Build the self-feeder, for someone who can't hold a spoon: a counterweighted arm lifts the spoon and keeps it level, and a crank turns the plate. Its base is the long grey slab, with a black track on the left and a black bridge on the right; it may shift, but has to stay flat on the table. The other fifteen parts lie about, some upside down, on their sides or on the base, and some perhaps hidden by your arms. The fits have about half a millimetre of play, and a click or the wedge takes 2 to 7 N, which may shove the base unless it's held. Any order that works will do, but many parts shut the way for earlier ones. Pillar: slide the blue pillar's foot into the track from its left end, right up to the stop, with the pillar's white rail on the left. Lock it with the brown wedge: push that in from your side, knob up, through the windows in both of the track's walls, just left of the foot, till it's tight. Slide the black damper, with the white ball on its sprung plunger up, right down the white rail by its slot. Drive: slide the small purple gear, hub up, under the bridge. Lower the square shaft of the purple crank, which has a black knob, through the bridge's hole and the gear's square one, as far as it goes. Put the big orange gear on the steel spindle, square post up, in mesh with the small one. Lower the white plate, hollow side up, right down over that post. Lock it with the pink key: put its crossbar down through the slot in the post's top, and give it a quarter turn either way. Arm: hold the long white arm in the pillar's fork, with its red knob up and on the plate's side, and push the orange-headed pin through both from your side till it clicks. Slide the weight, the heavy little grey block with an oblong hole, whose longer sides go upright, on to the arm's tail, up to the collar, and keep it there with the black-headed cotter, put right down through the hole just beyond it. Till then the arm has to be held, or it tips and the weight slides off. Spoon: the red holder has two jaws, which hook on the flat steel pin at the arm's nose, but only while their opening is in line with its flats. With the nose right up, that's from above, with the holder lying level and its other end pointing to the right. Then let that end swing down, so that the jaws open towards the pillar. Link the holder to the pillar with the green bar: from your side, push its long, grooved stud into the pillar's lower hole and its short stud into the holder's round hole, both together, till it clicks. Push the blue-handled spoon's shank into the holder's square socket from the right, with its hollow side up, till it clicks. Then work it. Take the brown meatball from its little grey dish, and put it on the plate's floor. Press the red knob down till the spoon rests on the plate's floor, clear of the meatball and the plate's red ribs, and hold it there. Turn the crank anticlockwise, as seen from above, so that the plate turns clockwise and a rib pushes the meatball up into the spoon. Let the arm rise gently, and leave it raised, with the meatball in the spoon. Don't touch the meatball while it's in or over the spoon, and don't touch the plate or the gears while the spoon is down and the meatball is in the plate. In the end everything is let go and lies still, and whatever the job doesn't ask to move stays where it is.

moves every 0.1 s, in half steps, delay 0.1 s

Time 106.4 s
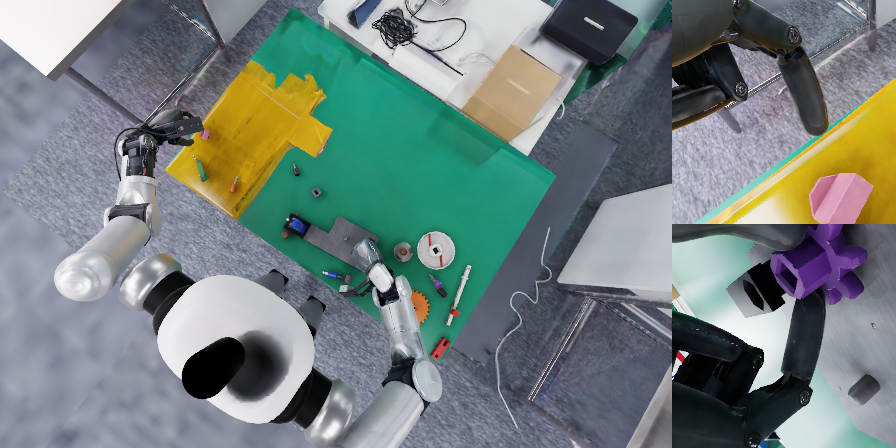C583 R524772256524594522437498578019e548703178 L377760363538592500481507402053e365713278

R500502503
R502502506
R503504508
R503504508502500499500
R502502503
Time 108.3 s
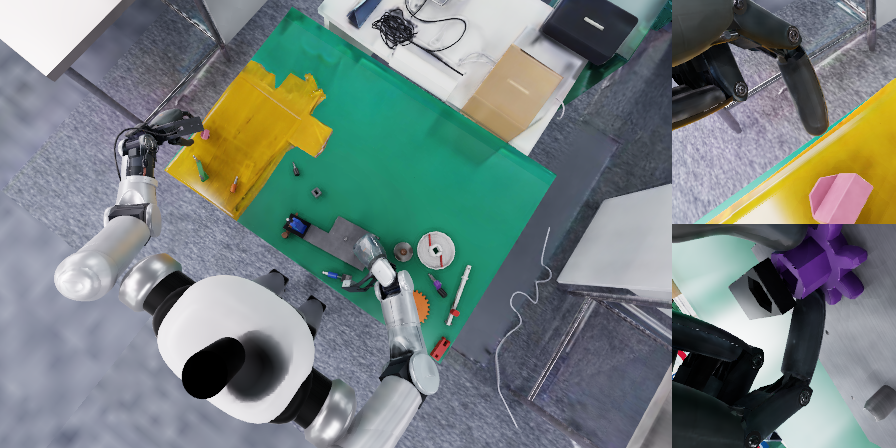C583 R526773260525594523437498577019e546703183 L377760363538592500481507402054e365713278

R503498510
R502498506
R502500506
R503500508
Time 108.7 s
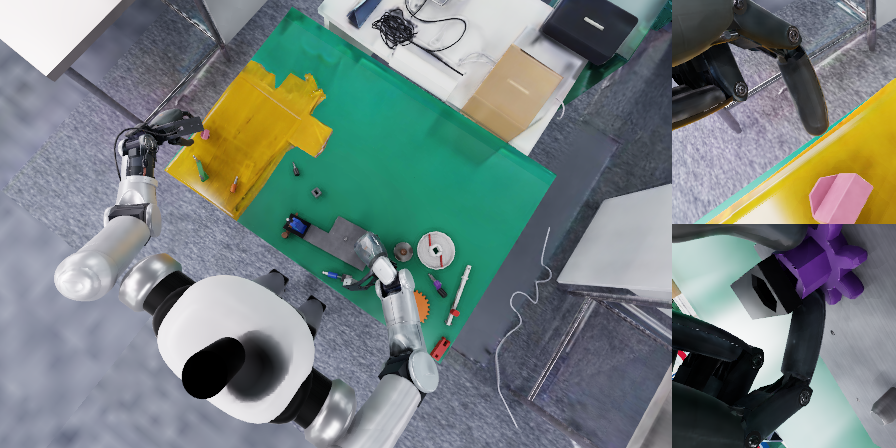C583 R527773261525594523437498577019e545703184 L377760363538592500481507402054e365713278

R505500509
R502500506
hold
hold
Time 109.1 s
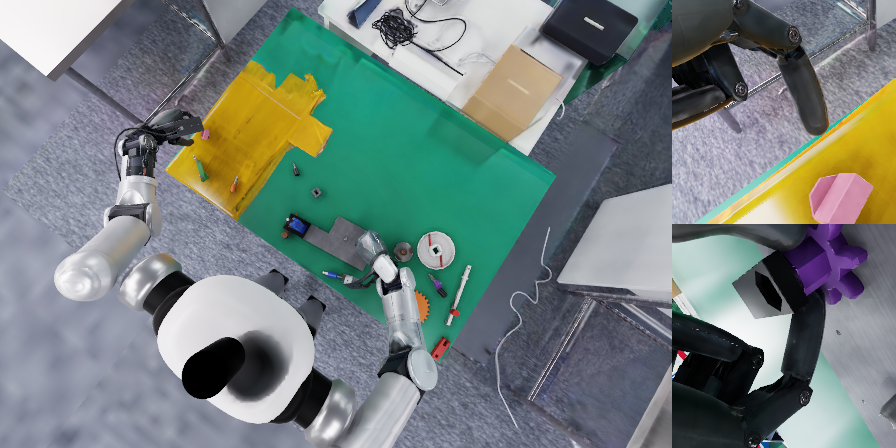C583 R528773263525594523437498577019e545703185 L377760363538592500481507402054e365713278

hold
hold
R500498500500502500514
R500496500500502500505
R500494500500500500504
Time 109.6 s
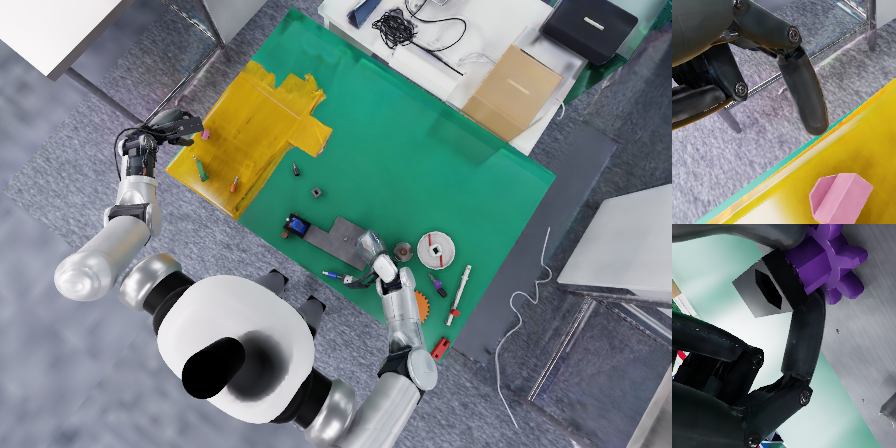C583 R527772263525594523437498577020e545703185 L377760363538592500481507402054e365713278

R502494499
R502490499500500500509
R503488500500500500509
R501482502500500500514
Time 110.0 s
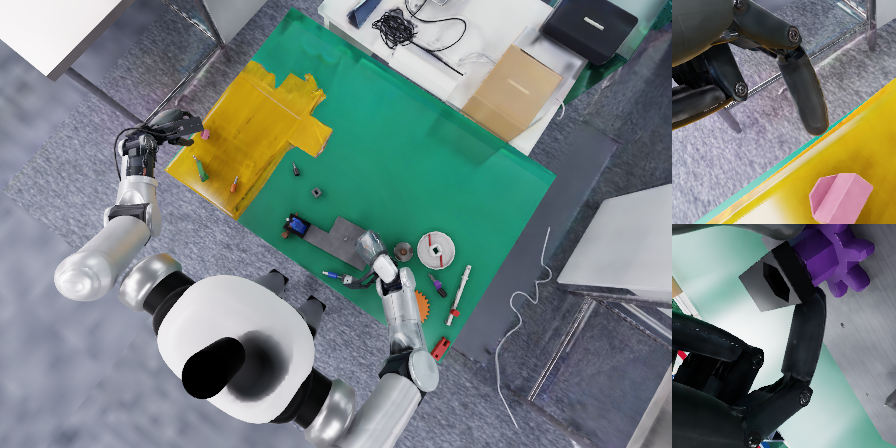C583 R527771263525594523437498577025e546702185 L377760363538592500481507402054e365713278

R501474502500502500511
R503470500500502500512
R503472500500500500509
R503484500500500500506
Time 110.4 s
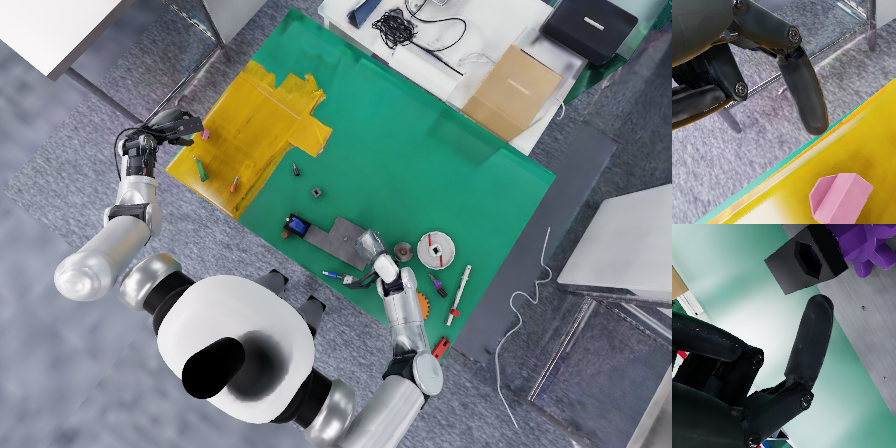C583 R527766263525594522437498578038e548701184 L377760363538592500481507402054e365713278

R503494500
hold
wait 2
R502498503502506503500e499502496
R507492510507522515500e498510484
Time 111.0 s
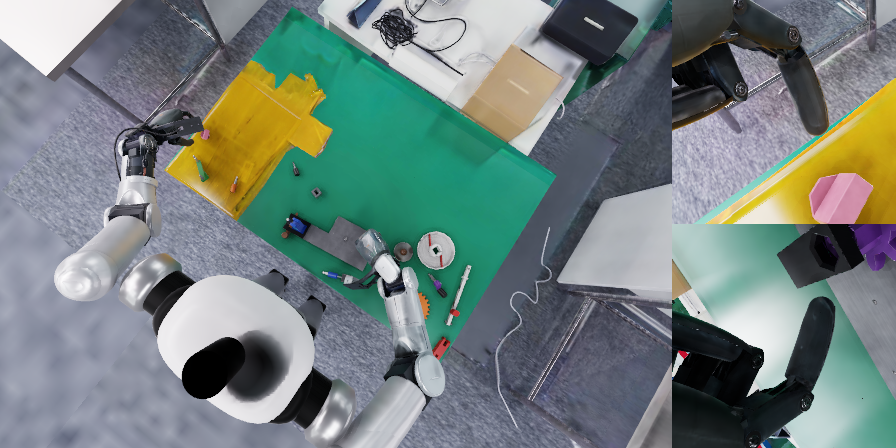C583 R528765263524594523438497578040e548701183 L377760363538592500481507402054e365713278

R518488514512542529500e494520469
R543484513514564537500e490528455
R571486504514580545500e489532443
R601492488514592547500e487532434
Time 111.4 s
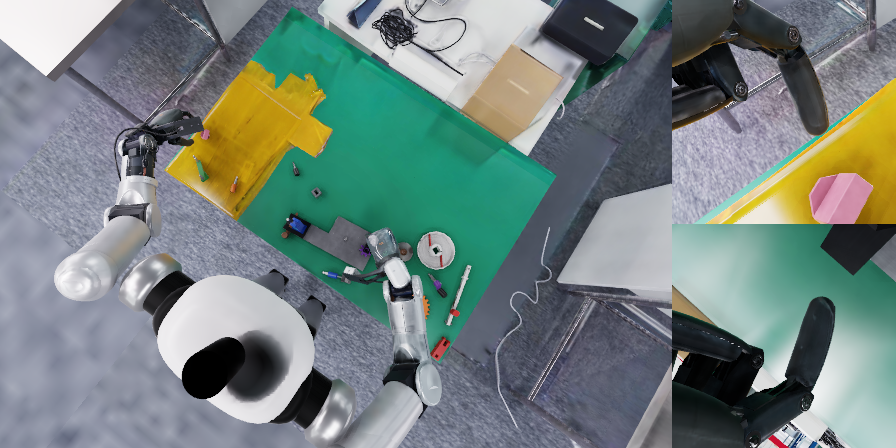C583 R534761266511596525472479594040e547704176 L377760363538592500481507402054e365713278

R630502463510598545500e485530428
R647510435506600544500e484526424
R647520410500596540500e483520425
R635526394497586535500e485514431
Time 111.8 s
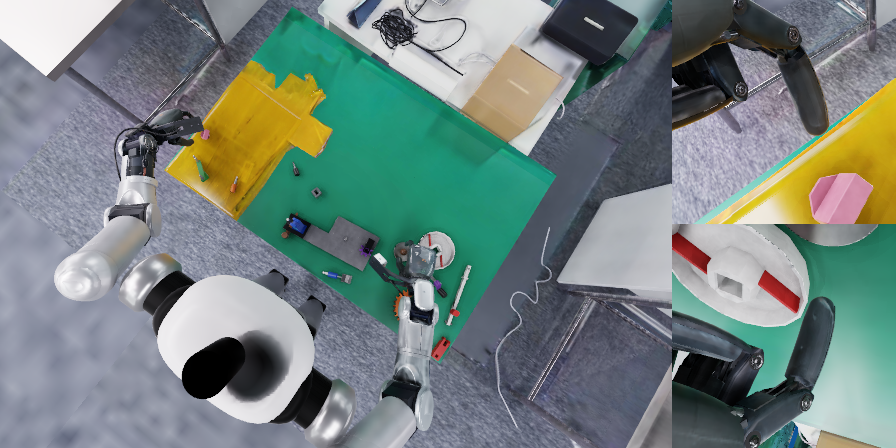C583 R561760259498596529546475585040e545710163 L377760363538592500481507402054e365713278

R614526395495574529500e488510441
R583522411496556521500e490506455
R546514442497532512500e494502472
R518506474498512504500e496502488
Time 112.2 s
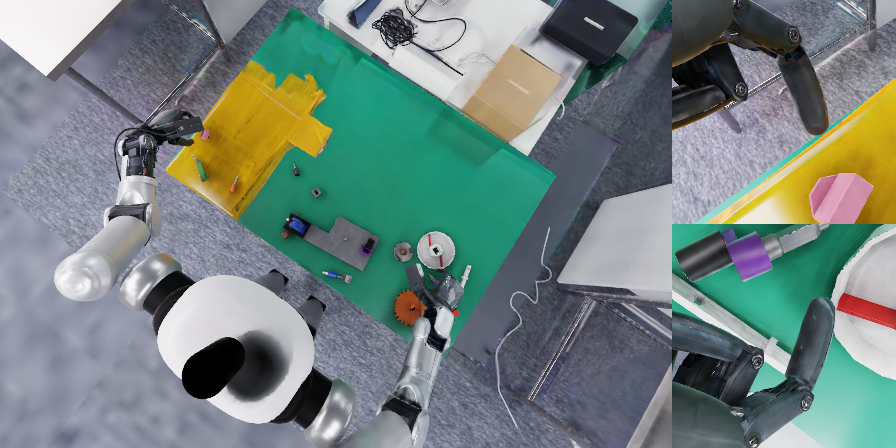C583 R581765240494596529583489554040e542712152 L377760363538592500481507402054e365713278

R504502495
hold
hold
hold
